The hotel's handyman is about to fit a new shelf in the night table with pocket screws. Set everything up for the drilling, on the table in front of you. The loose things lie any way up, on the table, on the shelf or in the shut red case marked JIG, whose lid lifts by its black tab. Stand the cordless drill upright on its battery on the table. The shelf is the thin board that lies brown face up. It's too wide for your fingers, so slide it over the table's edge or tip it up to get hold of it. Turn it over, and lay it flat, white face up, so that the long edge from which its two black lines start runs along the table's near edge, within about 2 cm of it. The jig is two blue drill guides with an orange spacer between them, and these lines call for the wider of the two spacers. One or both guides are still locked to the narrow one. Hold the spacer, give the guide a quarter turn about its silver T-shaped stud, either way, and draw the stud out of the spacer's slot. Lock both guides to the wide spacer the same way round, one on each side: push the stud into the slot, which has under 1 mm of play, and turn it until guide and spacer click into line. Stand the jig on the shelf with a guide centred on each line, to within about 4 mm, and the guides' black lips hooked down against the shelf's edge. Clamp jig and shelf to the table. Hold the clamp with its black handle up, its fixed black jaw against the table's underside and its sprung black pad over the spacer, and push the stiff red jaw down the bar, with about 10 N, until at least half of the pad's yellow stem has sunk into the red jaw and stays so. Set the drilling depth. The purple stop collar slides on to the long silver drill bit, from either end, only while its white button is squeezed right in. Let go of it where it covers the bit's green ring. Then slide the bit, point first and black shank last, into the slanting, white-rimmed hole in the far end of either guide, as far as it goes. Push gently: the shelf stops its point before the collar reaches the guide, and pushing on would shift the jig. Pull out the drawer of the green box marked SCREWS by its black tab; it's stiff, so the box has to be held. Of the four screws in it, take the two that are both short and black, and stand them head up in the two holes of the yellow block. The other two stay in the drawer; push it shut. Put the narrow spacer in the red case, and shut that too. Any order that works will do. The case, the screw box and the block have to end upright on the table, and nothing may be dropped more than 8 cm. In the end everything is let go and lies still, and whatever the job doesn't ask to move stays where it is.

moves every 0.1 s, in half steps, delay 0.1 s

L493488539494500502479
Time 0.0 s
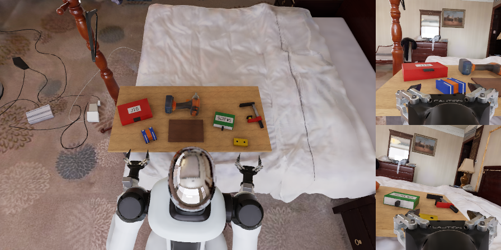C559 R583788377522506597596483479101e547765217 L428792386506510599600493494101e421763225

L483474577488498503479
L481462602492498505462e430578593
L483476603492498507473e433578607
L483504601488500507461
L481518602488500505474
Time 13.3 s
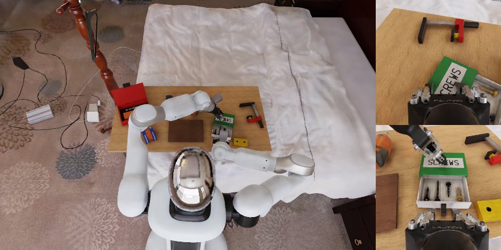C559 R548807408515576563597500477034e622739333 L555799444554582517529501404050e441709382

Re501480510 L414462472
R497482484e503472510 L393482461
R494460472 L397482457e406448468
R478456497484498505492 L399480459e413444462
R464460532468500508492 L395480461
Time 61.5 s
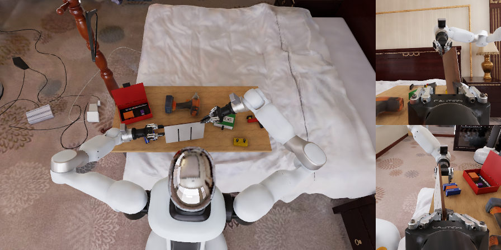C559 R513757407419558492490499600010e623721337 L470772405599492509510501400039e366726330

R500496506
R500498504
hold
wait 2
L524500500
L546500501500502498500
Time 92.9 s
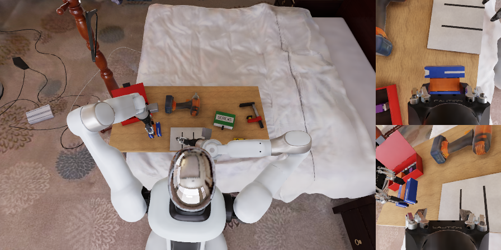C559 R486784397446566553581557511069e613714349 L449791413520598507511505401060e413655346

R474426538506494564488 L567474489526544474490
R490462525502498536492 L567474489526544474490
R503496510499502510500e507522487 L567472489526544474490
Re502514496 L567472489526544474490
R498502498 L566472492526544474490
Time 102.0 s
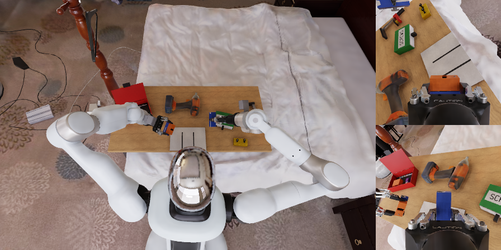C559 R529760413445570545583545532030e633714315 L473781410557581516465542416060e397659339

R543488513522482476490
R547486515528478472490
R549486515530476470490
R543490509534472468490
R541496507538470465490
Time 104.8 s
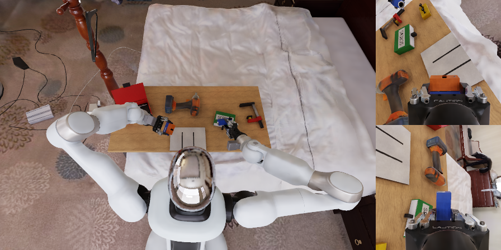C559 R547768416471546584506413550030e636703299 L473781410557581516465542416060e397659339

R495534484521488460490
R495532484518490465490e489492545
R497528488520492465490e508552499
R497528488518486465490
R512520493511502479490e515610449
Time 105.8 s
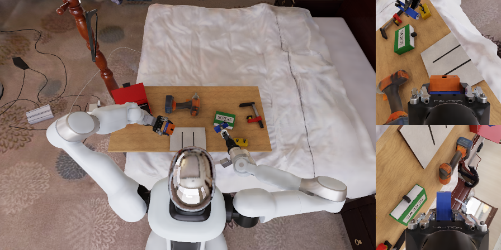C559 R544776413476530592449415515030e636724301 L473781410557581516465542416060e397659339

R533548486539508419490e477610482
R527546486537508419490e473602490
R519544485535508419490e471596492
R513544485531508424490e468590494
R509542487525510432490e468578494
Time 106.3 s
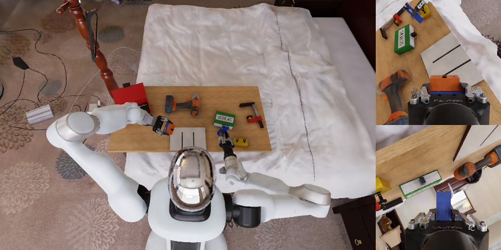C559 R548784412491511599409459497030e631746299 L473781410557581516465542416060e397659339

R507544489517510449490
R506540494511506461490
R504546496506504474490
R502554496505504482490
R500554496501502490490e481536489
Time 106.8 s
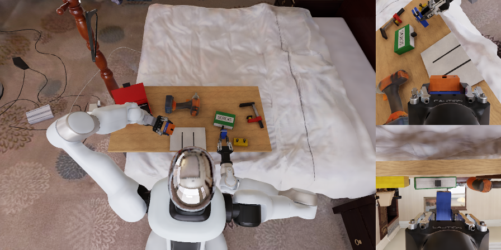C559 R549793410499499600400497499030e626759299 L473781410557581516465542416060e397659339

R502554498e483530485
R504528500
R502508500
R502506498500500500514
R502506498500500500514
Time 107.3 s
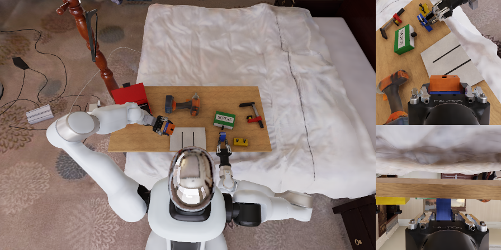C559 R549800410499498600400500499030e623764298 L473781410557581516465542416060e397659339

R500506498500500500513
hold
hold
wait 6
R504476476498500502500
R509452453
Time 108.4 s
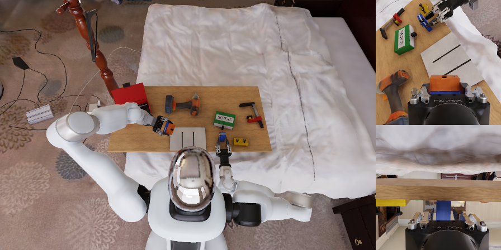C559 R549800409500498600400500500043e624762297 L473781410557581516465542416060e397659339

R530426466490498507500
R549416491485496511500
R563392508487496513500
R563390508487496513500e543348459
R561388510485496513500e529334450
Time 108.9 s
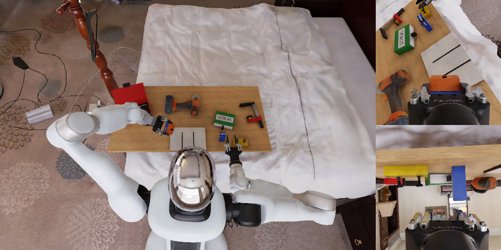C559 R559786404498510600400493499043e634741292 L473781410557581516465542416060e397659339

R559392508483496515500
R557386510483496515500
R557384512481496515500
R553382516477494520500
R551380519473494522500
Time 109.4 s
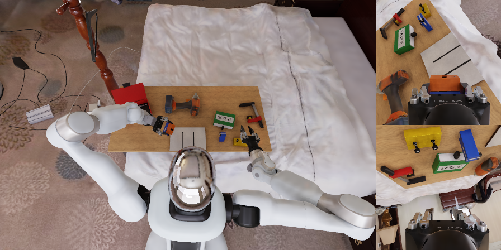C559 R575764406492529595403476499043e634697276 L473781410557581516465542416060e397659339

R546382525466494526500e457436433
R536384530462494531500e482474475
R514408533462494531500
R498434530462494531500
R470468526464492530500
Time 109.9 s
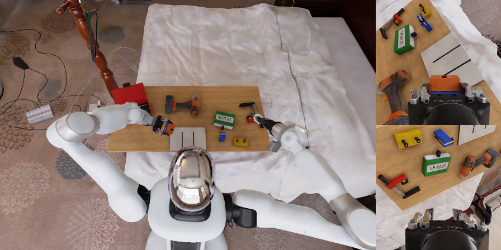C559 R581740410472559575414449508043e628684267 L473781410557581516465542416060e397659339

R458484527466494528500
R441510522466494528505e494454587
R435522520468494524505e472416584
R427544515467496520500 L502498500504502500490
R417554512471496518500 L504496500506504498490
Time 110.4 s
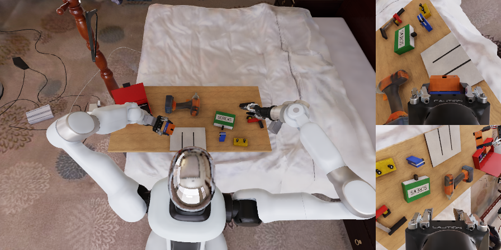C559 R568739414453569555428434520046e630680286 L473781410557581516465542416060e397659339

R410562508475494514500 L518488495523514488490
R406562506477494512500 L530482492539524479490
R400550499484490499500 L537482479540528475490
R395540491489486487500e455466577 L535482482542528475490
R386516476498480470500e438448562 L535484482542528475490
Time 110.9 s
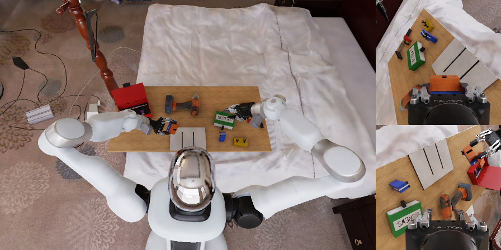C559 R546753417443573538434432532047e620667308 L478777409569568525459565436060e388665335

R386506468505476460500 L537482483540528475490
R381494462511472453505 L537480485540526475490
R385494464511472451505 L533480488542526475490e458580503
R385494464511472451505 L532480492544526475490
R387494466511474453500 L530480494542526475490
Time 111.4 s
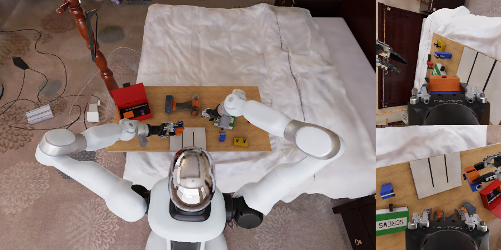C559 R517754410468589533408462513051e594649323 L488772404589538525465592483060e375684335

R387496466511474453500 L530480492543528477490
R390492471511474453500e364476537 L530482494545528477490
R431492483506484472500e438504536 L532482494545528477490
R467498492502494494500 L532484492543528477490
L518494497525516486490
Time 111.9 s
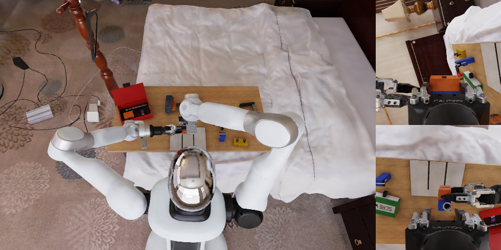C559 R495753404493593536400495494052e565640330 L496766401599510510487595527060e376697344

Re511506507 L504502504508504497490
Re509506507
R498502496
hold
hold
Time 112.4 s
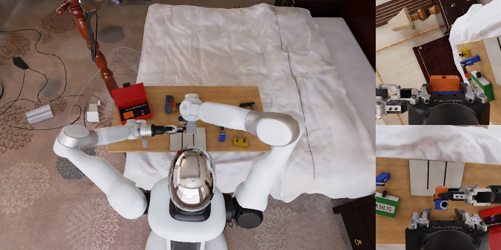C559 R494753404493593536400494494052e567642332 L497766401600506506492594534060e378699348

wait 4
R503524508
R503548516498500498500
R505556516e510538555
R501546518e520544557
R495526510
R496512504
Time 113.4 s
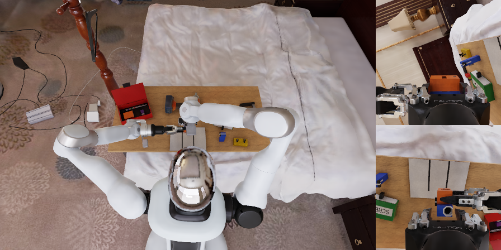C559 R495762407494593535400496494052e568647340 L497766401600506506492593535060e378699348

R498500504502500500460e513514513
R498500504500500500460e513512511
R498500500500500502460
R500500502500502502471
R500500500500500500471
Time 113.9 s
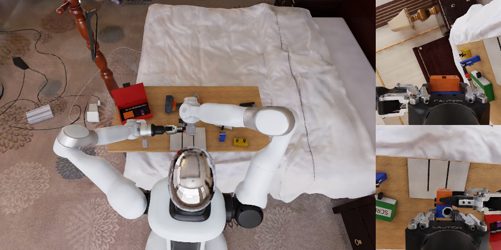C559 R495764407494593535400496494030e569650343 L497766401600506506492593535060e378699348

R500500500500500500471
hold
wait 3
L500500500500500500514
L500500500500500500507
L500500500500500500506
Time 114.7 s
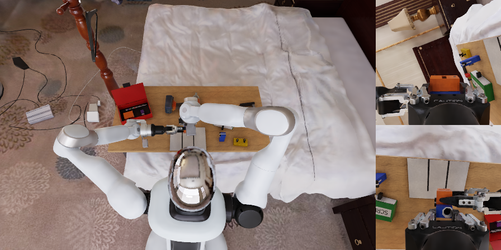C559 R495764408493593536400495494030e569650343 L497766401600506506492593535060e378699348

hold
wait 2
L500504494
L501506490
L501506490498500500460
L500504494498500500460
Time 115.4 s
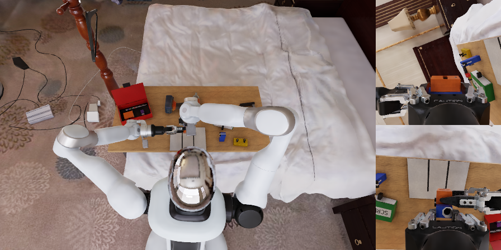C559 R495764407494593535400495494030e569650343 L497766400600506507492593535064e378699348

L500500496500500500460
L500500496500500500460
L500500496500500500460
L500500496
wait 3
R500500502499494516490
R500500502498488530490
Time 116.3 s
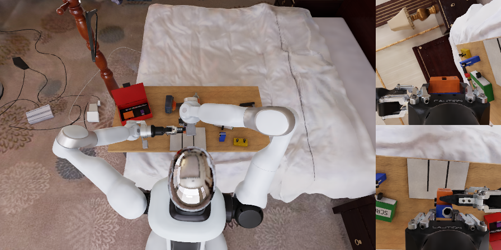C559 R494764407491593535400494493030e572651343 L497766400600506507492593535060e378699347

R506500500497488538490
R506500500499488538490 L502502498
R506502500499490538490
R504502502499490538490
R504502502497488538490
